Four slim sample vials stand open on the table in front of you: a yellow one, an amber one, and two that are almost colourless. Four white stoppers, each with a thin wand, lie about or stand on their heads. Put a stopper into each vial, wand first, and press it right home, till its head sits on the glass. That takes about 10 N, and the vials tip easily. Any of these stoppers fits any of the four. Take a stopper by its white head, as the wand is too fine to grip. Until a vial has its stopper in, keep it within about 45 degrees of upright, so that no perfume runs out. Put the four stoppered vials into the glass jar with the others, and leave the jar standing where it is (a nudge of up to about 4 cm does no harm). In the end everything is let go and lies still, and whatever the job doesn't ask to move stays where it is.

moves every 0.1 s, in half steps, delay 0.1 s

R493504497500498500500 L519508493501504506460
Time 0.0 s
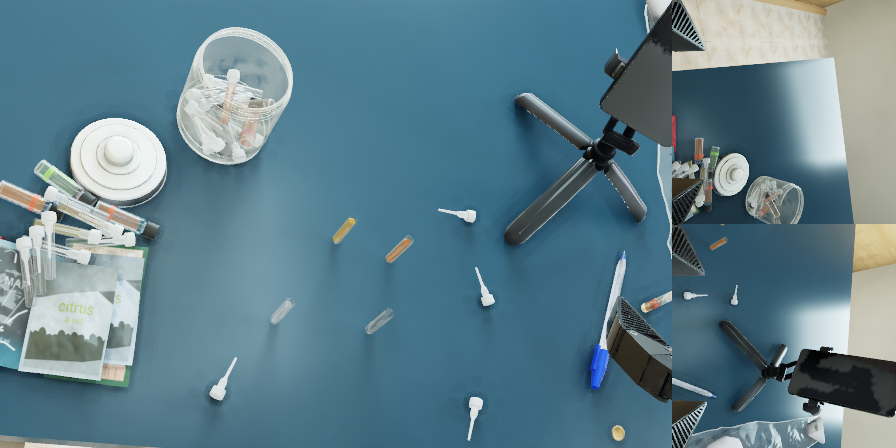C559 R617637314490561579599499514103e646616190 L475634318523558578596501471103e486625197

R485510496502496502500 L537514488501508510460
R481514493502494502500 L563528476501530534460
R480520487498492500500 L575536473503548560460e405436421
R478520487500488502500e539464480 L576542466501562573460e364418440
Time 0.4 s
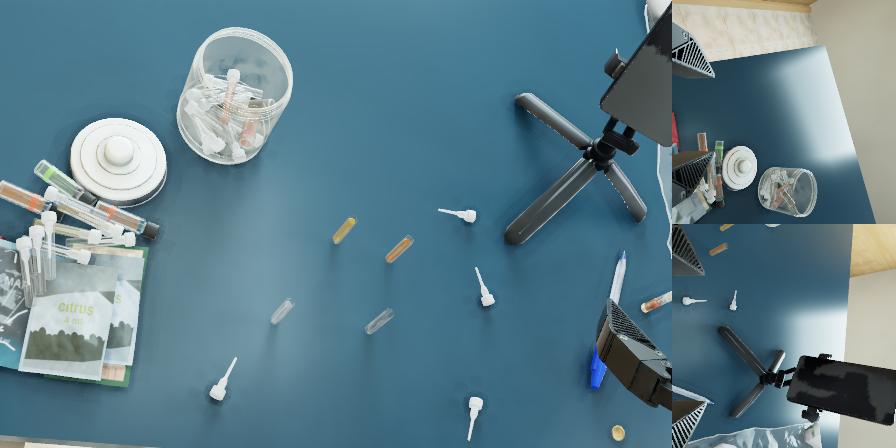C559 R614639313487559579599499517103e649612187 L485637316521560577586525456057e479619191

R474520490505484503500e551452474 L567542464499568575468
R471532482505476503500 L562538468501570573482
R467534481505472505500 L562536470500570571493
R470536478505472503500 L561534473502572568500
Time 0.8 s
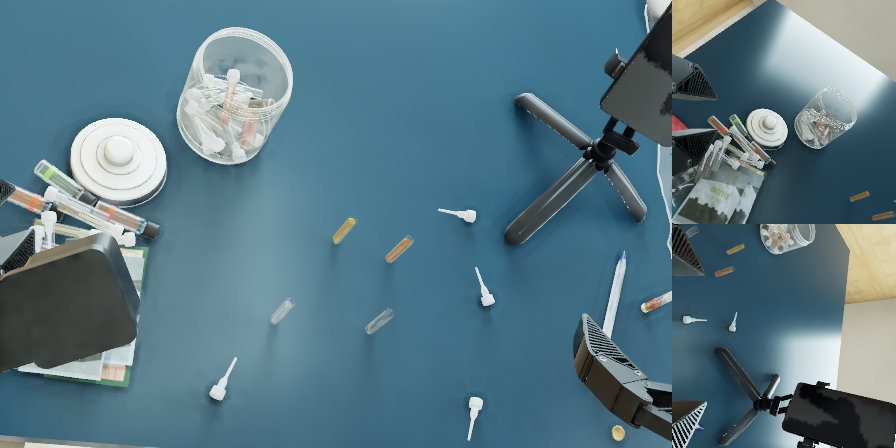C559 R608641312472553580595501532103e657604184 L496643311520570569534561428026e453604191

R469534480507472503500 L563532474502576566500
R469534480507472505500 L557532475502578566500
R469534480505472505500 L554526480504578564500e446452601
R471534482507472505500 L550524484505578560500e469472590
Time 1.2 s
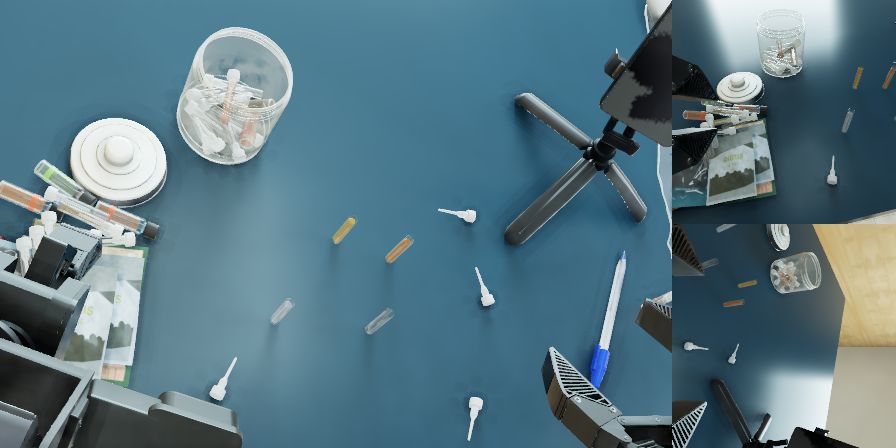C559 R601646309454547575586502551103e663599183 L509649306521579558463561430025e437592208

R469530484509472505500 L551520490507578558500
R474530486505476503500 L548516495506580556500
R476524489505480503500 L548514499508582551500
R477520493507482503500 L548512507509582547500
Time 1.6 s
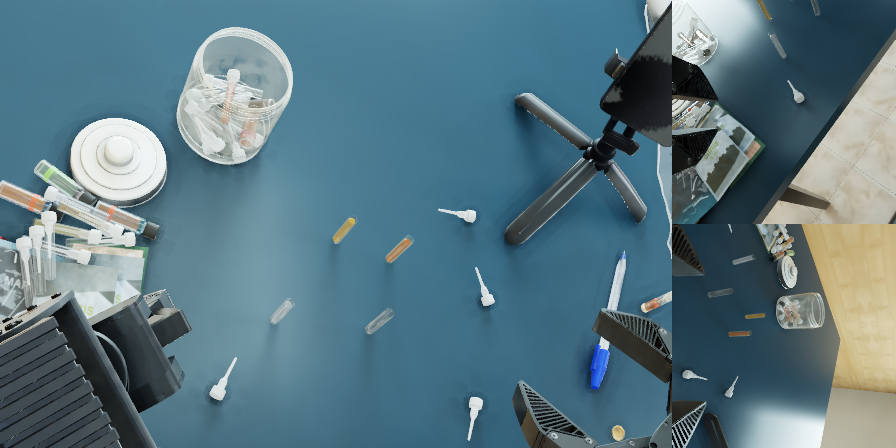C559 R595651306440542568575501566103e665598186 L519656300519586547411535471025e436593224

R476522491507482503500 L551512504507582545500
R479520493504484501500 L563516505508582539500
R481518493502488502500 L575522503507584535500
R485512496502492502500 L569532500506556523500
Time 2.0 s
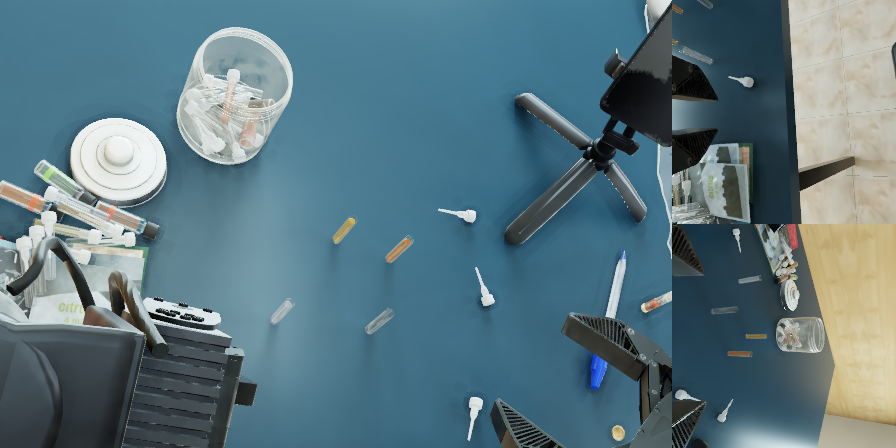C559 R590654304432538563568500573103e665600189 L529662297516591537405505530025e444601239

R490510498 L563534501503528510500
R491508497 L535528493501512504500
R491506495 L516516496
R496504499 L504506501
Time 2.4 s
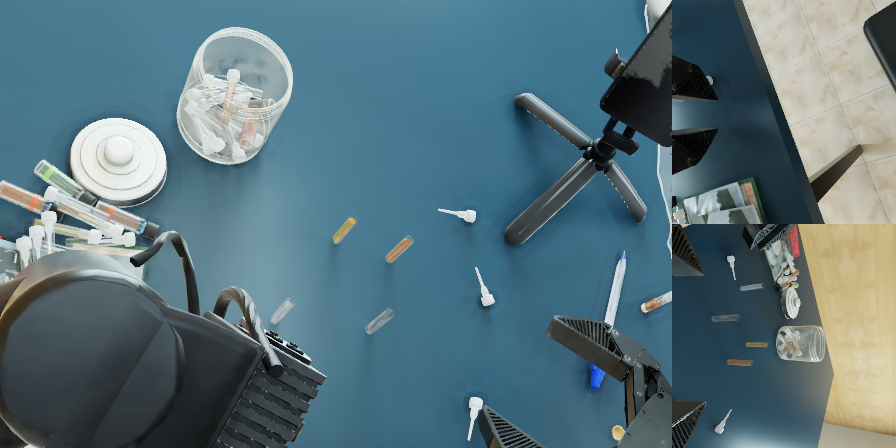C559 R589656304431538562567500575103e665601190 L537667297517591537409500542025e452606247

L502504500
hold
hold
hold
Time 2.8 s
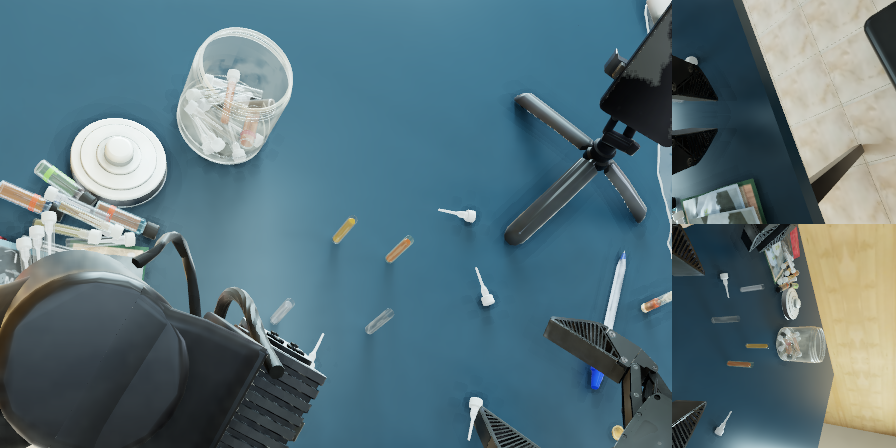C559 R588656304431538562567500575103e665601190 L537668297517591537409500542025e453607247

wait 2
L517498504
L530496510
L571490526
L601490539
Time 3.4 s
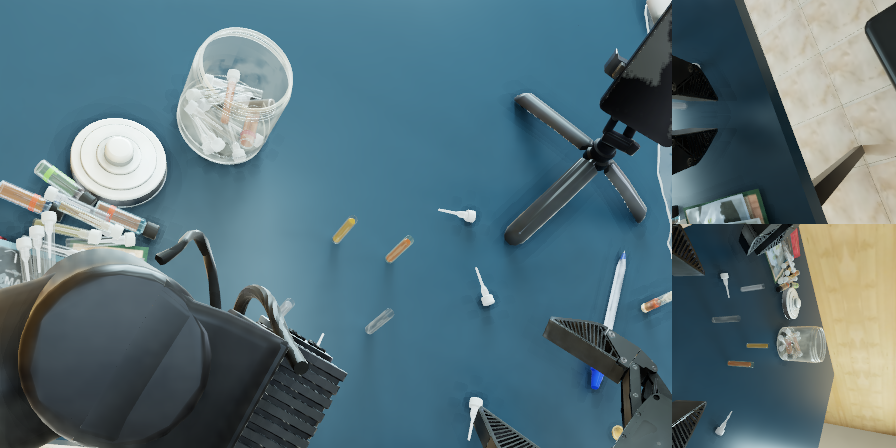C559 R588656304431538562567500575103e665601190 L543668299516592537409499541025e459609251

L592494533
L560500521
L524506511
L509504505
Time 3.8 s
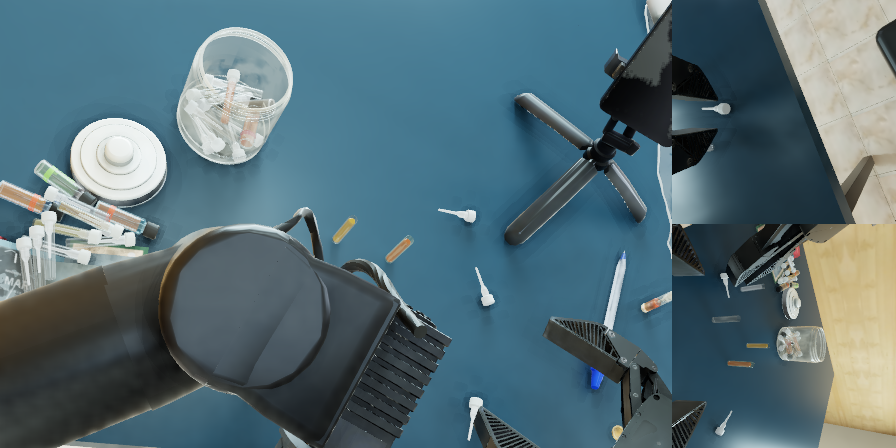C559 R588656304431538562567500575103e665601190 L556668304517591537409500542025e470613257

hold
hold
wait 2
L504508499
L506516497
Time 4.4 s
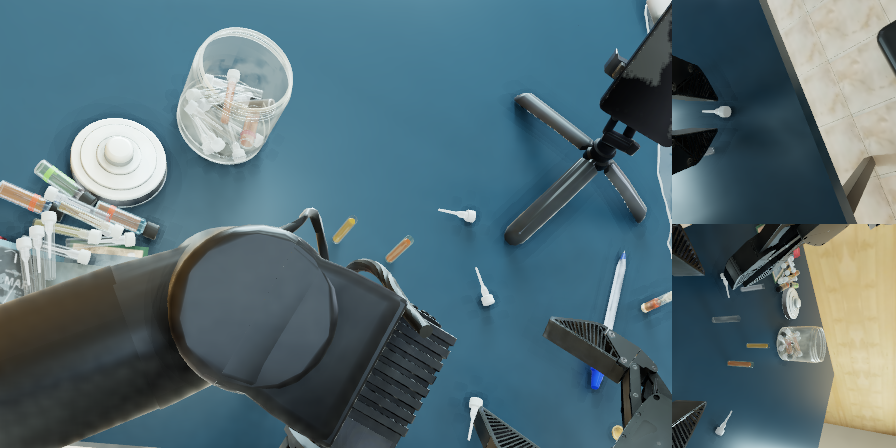C559 R588656304431538562567500575103e665601190 L556668304517591537409500542025e471614257

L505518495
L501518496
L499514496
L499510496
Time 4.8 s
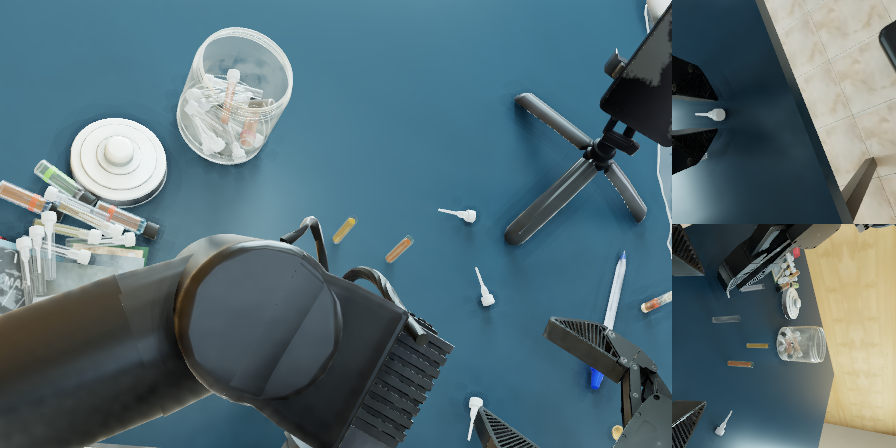C559 R588656304431538562567500575103e665601190 L557671304517591538409500542025e471614257

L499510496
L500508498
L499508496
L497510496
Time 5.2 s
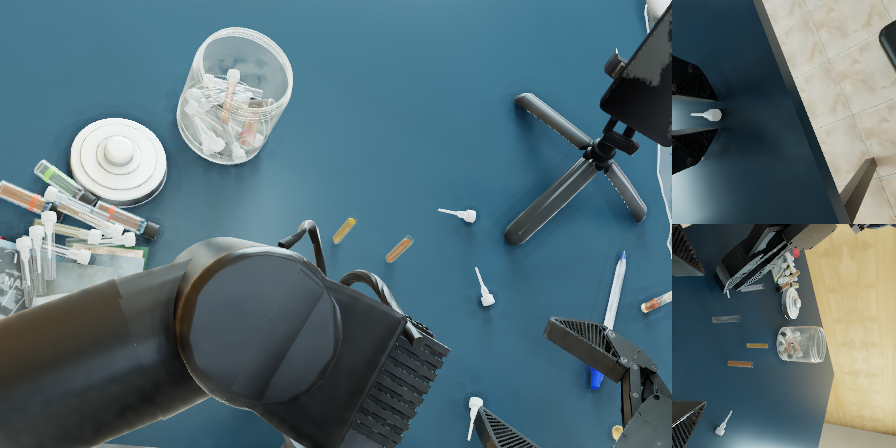C559 R588656304431538562567500575103e665601190 L557672304517591538409500542025e471614256

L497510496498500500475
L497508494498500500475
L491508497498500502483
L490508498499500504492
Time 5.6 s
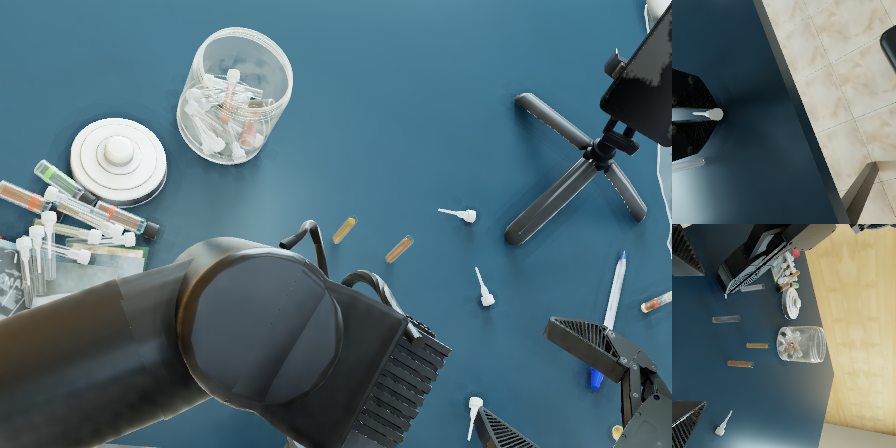C559 R588656304431538562567500575103e665601190 L558672304519591537409501542009e471614256

L490510498499500504492
L491510497498500502492
L491508497
L491508497
L491510497
L491510497
L488490500
L486470502
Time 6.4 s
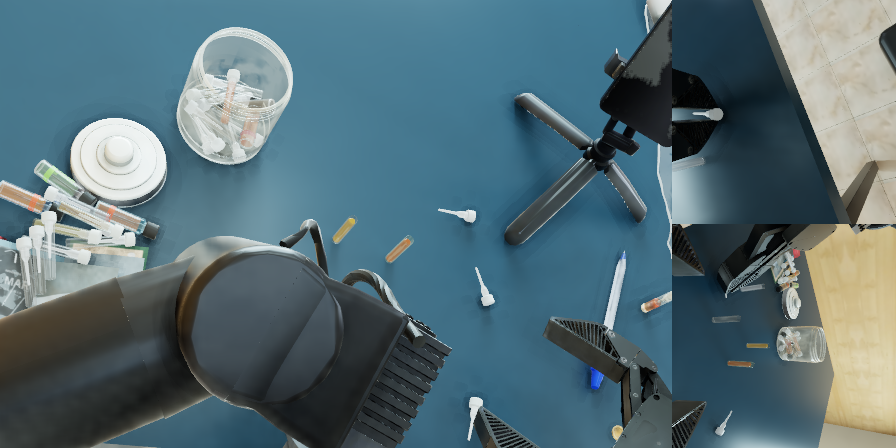C559 R588656304431538562567500575103e665601190 L557672303518591536410501543009e470615255

L485456510501464480492
L488456516502430457492
L483480494494420446492
L486490486489422443492
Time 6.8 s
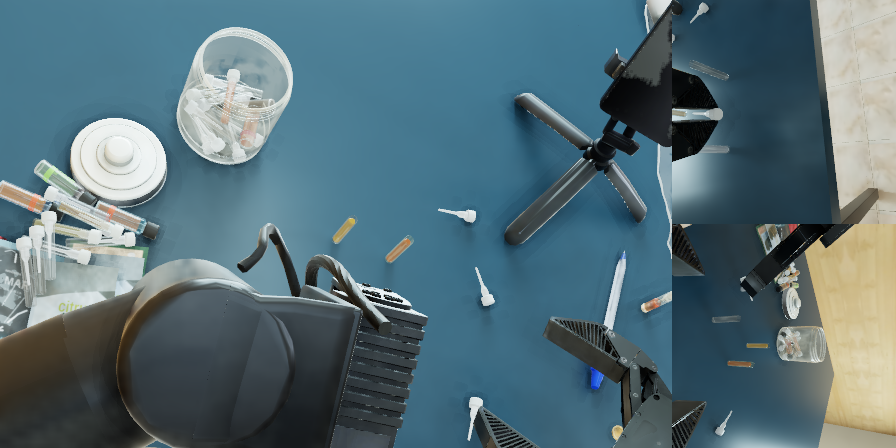C559 R588656304431538562567500575103e665601190 L556662308525585546403526505009e467617243

L485496484485424442492
L487496484485426438492
L490494485482428434492
L492496485480428432492
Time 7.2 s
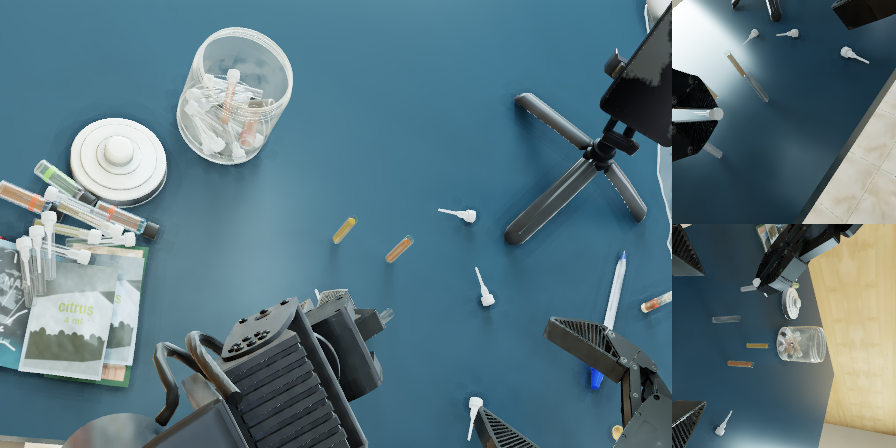C559 R588656304431538562567500575103e665601190 L554658309535575556436563456009e468622218

L492494489477432429492
L494492489475436425492
L487490494473436425492
L489490496472440423492
